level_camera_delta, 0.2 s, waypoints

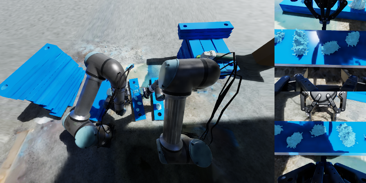R 23 918 355, -49 87 -8, -17 0 99, 0. L -122 931 330, 49 87 9, 18 0 -98, 88. Camera 940, -5 91 41, 100 5 0

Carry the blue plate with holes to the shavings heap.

R496502499500500500501 L504501501500500500500
